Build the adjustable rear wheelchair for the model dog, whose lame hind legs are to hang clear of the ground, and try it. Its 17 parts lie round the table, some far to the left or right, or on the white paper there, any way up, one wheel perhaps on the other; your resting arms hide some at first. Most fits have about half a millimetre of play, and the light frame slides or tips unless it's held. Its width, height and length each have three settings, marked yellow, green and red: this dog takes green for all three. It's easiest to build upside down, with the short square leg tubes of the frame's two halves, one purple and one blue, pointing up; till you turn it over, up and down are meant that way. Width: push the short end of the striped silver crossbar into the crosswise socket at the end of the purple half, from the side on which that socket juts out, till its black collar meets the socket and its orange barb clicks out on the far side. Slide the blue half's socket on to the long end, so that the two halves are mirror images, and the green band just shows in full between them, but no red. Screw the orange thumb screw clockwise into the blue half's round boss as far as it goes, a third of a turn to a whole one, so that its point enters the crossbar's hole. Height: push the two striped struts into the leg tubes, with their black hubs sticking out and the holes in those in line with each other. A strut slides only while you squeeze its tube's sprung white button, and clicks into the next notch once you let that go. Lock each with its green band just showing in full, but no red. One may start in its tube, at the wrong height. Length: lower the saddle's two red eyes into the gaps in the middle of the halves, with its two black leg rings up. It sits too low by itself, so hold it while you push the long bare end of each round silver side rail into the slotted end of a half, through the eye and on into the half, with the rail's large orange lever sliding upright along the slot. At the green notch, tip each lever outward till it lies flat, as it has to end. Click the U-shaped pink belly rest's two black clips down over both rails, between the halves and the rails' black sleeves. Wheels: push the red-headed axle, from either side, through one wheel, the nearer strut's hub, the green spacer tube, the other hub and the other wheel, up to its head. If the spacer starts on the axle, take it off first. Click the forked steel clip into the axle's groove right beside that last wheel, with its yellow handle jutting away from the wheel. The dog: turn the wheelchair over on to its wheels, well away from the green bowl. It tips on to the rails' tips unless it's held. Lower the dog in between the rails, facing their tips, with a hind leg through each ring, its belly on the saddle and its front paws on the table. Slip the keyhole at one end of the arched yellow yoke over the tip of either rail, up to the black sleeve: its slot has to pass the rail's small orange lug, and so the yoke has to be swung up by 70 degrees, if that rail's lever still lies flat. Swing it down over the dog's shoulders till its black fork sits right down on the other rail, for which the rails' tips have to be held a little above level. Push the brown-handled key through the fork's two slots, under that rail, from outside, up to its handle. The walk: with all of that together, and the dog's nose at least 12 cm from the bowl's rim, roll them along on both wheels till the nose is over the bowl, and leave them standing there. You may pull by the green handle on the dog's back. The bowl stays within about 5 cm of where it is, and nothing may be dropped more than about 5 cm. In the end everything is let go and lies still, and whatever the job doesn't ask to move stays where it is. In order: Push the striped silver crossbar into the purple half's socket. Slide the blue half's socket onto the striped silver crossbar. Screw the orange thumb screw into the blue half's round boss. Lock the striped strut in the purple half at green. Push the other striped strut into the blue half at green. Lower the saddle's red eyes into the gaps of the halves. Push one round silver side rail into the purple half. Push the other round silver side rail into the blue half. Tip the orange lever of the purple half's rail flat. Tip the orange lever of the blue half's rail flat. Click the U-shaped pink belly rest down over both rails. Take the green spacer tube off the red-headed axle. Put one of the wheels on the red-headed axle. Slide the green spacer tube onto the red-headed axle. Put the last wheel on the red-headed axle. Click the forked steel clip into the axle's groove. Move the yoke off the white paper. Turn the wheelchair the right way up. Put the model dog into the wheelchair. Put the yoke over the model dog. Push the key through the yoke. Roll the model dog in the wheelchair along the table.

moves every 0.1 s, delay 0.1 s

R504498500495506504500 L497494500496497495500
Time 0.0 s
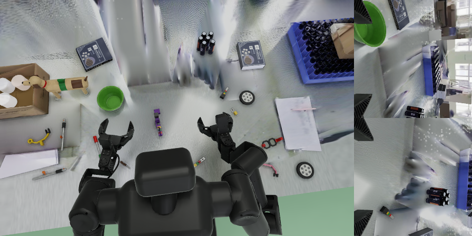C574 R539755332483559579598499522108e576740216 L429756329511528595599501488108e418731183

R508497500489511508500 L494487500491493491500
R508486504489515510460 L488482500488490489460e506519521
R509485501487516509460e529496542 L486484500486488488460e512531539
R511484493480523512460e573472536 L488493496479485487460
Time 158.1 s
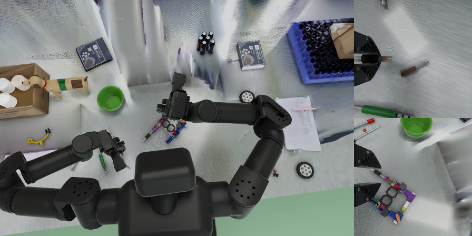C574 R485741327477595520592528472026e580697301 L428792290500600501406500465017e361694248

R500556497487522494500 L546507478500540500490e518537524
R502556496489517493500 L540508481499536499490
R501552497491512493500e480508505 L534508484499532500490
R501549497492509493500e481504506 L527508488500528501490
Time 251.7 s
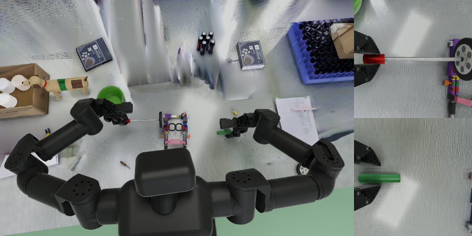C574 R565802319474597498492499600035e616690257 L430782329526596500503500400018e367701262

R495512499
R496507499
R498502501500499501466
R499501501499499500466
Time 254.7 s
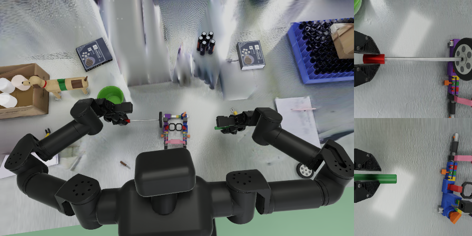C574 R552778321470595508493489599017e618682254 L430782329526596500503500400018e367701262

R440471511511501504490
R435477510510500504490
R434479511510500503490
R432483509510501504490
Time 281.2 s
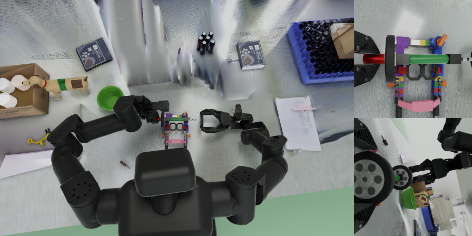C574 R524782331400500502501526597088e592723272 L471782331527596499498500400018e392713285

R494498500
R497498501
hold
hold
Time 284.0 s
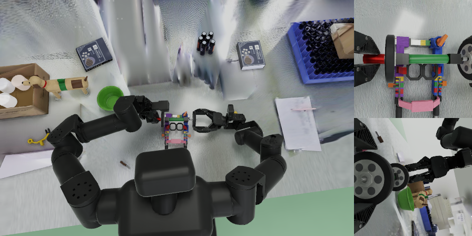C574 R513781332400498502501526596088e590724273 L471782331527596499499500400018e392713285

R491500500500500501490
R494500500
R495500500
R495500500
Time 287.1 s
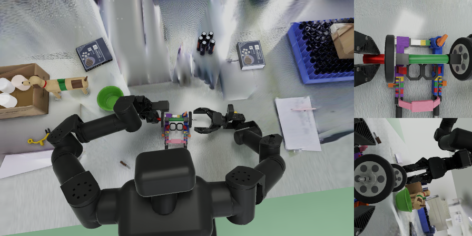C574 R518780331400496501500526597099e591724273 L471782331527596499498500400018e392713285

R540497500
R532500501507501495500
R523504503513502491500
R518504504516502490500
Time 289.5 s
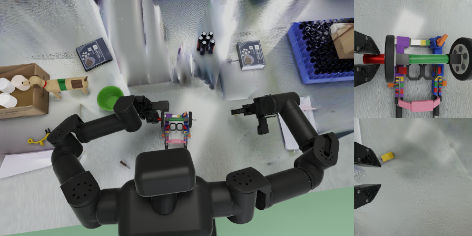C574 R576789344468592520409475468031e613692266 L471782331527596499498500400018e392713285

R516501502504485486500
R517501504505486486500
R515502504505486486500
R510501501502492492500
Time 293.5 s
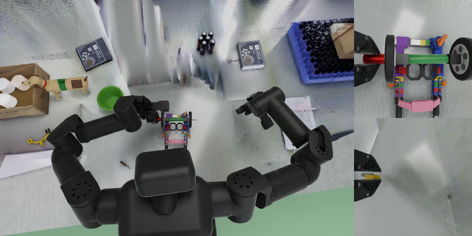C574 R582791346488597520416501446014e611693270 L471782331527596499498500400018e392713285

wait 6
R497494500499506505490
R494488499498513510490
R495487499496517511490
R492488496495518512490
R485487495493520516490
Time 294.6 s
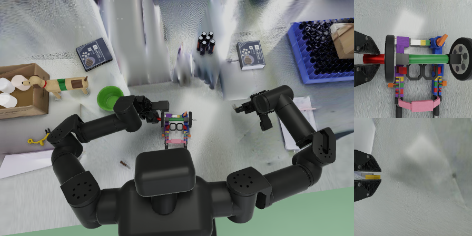C574 R576785345473595519407480470014e612692268 L471782331527596499498500400018e392713285

R482487493491523518490
R478487491488526519490
R472488489485527521490
R469489488482526522490
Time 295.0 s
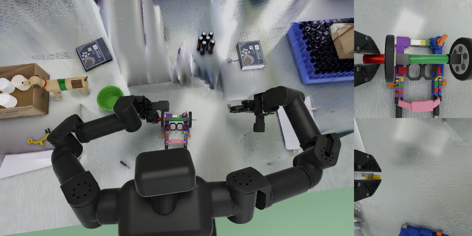C574 R565778342454587516412453506014e612693267 L471782331527596499498500400018e392713285

R467490487480525522490
R465492486477524521490
R464493484475523521490
R464494485474521521490
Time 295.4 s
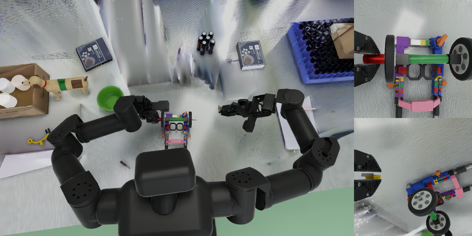C574 R549771339431572512443436551014e613696264 L471782331527596499498500400018e392713285

R464496484472519520490
R465498486470517519490
R465498486470516519490
R469501488472513518490
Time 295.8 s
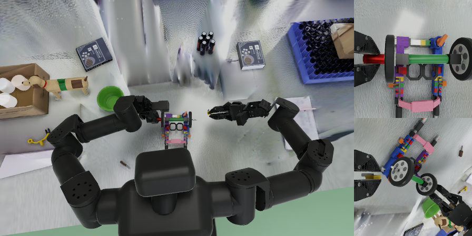C574 R533766335413549507483457589014e612700262 L471782331527596499498500400018e392713285

R473504488473509516490
R479507491476507513490
R482507492479506511490
R485507494481505510490
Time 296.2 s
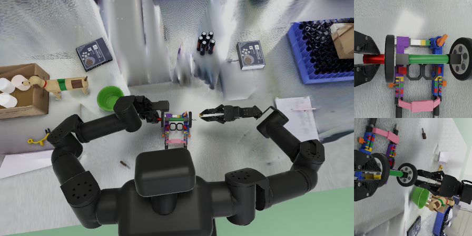C574 R526766333406535504498484599014e611704262 L471782331527596499498500400018e392713285

R486507494481504510490e492518498
R492507496489502505490e495513497
R497504498497501501490
R500503499
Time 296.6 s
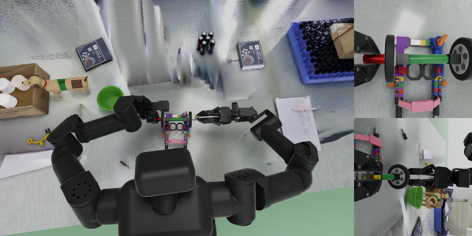C574 R523768331404527502502499600014e609708261 L471782331527596499498500400018e392713285

R500502499
R500502499
R500502500
R500503500
R500503500
R500503499
R500502499
R500502499
R500502500
R500502500
R498504500
R495506500
R494507500499500501490
R493507499
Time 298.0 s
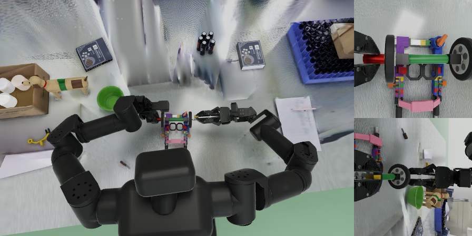C574 R522769331404527502502500600014e608709262 L471782331527596499498500400018e392713285

R493506499
R496505499
R499504499
R499503499
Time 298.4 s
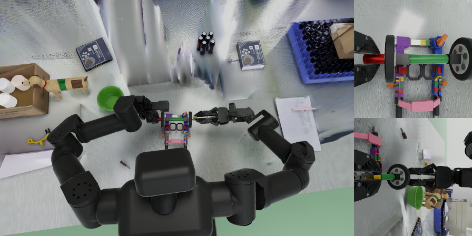C574 R520770331403526502502500600014e607710262 L471782331527596499498500400018e392713285

R499503499
R499503499
R499502499
R499502499
R499503499
R499503499
R499503499
R499503499
R499503499
R500502499
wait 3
R500501499
R499501499500500501490
R499503499
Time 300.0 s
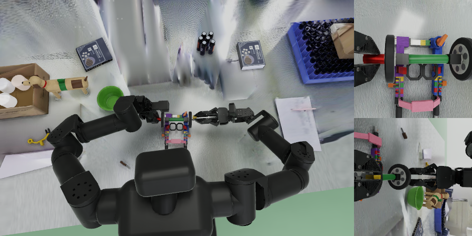C574 R520771331403526502502500600014e607711262 L471782331527596499498500400018e392713285

R499505499
R500506499
R500507499
R500507499
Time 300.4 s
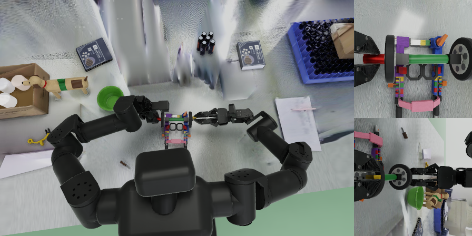C574 R520773331403525502502500600014e606713262 L471782331527596499498500400018e392713285

R501508499
R501507499
R501508500
R500506500
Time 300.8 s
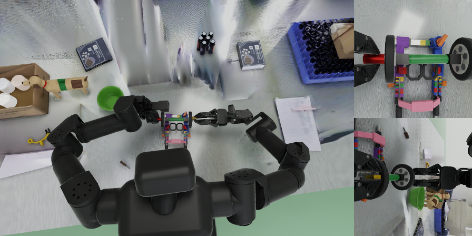C574 R520775331403525502502500600014e605714263 L471782331527596499498500400018e392713285

R500503500
R501503499
R501503499
R501503499
R501503499
R501503499
R501503499
R501503499
R501503499
R501503499
R501503499
R501503499
R501503499500500499514 L500500500499501500514
R501503499500500499512 L500500500499501500512
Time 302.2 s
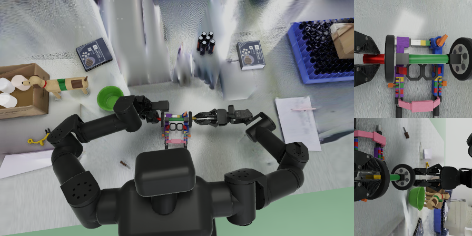C574 R520775331403525502502499600015e604715263 L471782331527596498498499400018e392713285

R501503499500500499510 L499499501500500500509
L499499502
L499499502
L498499502
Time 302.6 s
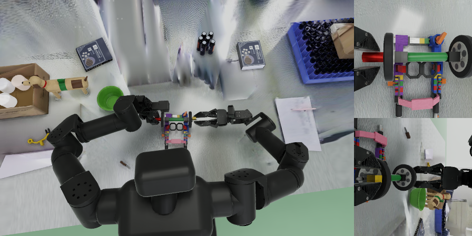C574 R520776331403526502502499600025e605714263 L471782331527596498497498400028e391712285

L498500503
L498500503
L498500503
R509496500 L496489502
R518492500500500501500 L493478502
R526485500 L492467504
R530482501 L491462504
R519488501 L479476503501491503500
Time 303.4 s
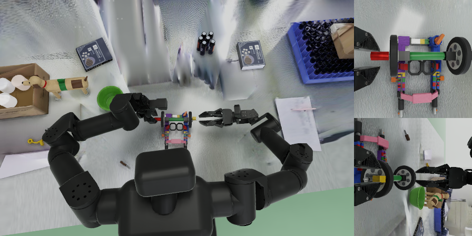C574 R529771331403525502502500600025e607712261 L468771330527596497497498400028e389708286

R505495501 L466492502500483506500
R499498499 L460502500497480507500
R499498499 L457505501496481505500
R499498499 L475503500498487504500
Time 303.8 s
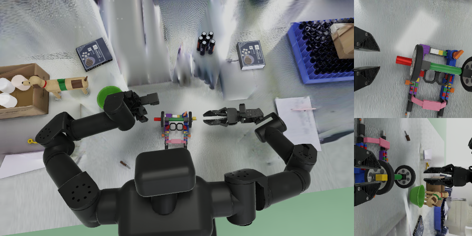C574 R531771331403525502502500600025e608710261 L453770331519598500523495403028e386705285

R499498500 L470506494498483506495e488445513
R499498500 L459510489496475510495e488436514
R499498500 L432506486496462514500e481436506
R499498500 L413504479496451518500e475443494
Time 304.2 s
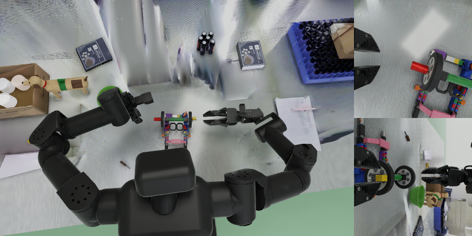C574 R531770331403525502502500600025e608710261 L446776330515599499534493406024e383699285

L397500473497442520500e466446481
L384496469498434522500e459449468
L372492470501425524500e453455454
L360490472503418526500e451463442
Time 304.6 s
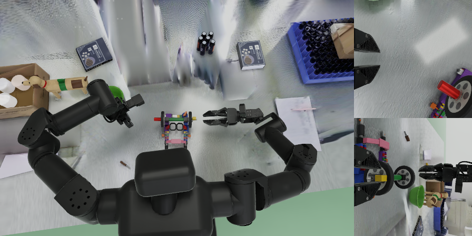C574 R531770331403525502502500600025e608710261 L431782325506600501558497419023e377691281

L349491472504413528500e450473431
L342494470505411529500e453481424
L341499465505414528500e459488421
L350504459505423526500e468493426
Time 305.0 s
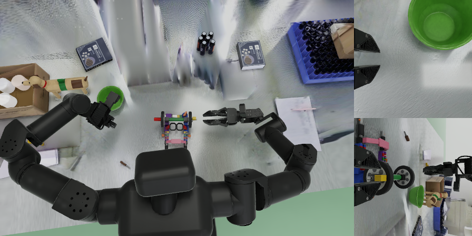C574 R531770331403525502502500600025e608710261 L388782321478597506597523497023e365685263

L379510460507440520500e479496439
L420513473510460514500
L437512484513469512500
L435512484514469512500
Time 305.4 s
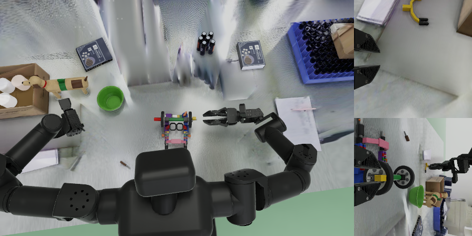C574 R531770331403525502502500600025e608710261 L355785313457590501576536554023e359684246

L437512484515470511500
L438511485515472511500
L444510486514476510500
L450509488514479509500
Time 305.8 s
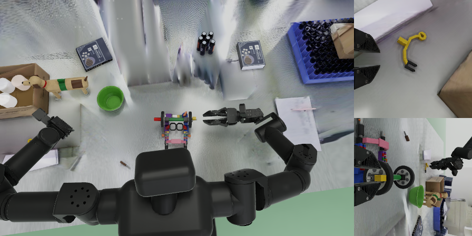C574 R531770331403525502502500600025e608710261 L330789309444583501541527587023e358685241

L457507489512482508500
L462507490511484507500
L464506494512485507500
L462506493512485507500
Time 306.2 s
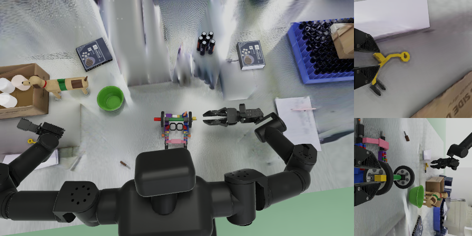C574 R531770331403525502502500600025e608710261 L312791306435576501515512598023e358687242

L478504495507492504500
L494502497
hold
hold
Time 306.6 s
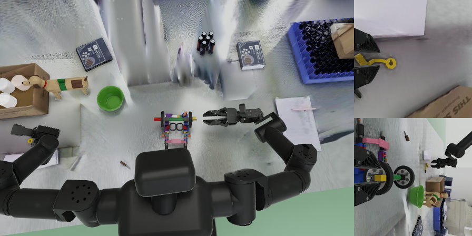C574 R531770331403525502502500600025e608710261 L307792305432573501507506600023e359689244

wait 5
L493514501
L486527502
L489519498
L488512497498499500500
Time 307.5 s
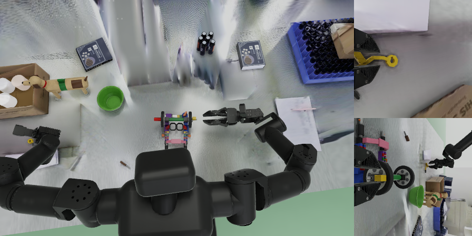C574 R531770331403525502502500600025e608710261 L303800306433574501508506600023e360692248

L485515499
L488511499
L493505498
L497501499500500500477
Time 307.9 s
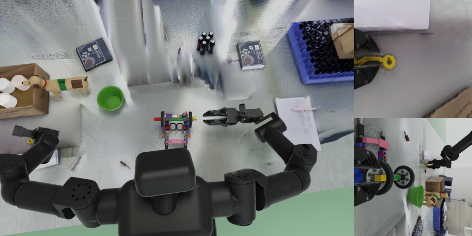C574 R531770331403525502502500600025e608710261 L300803306433574500507507599023e361694250

L499500499500500500477
L499500499500500500486
L499500499500500500493
L499500499500500500493
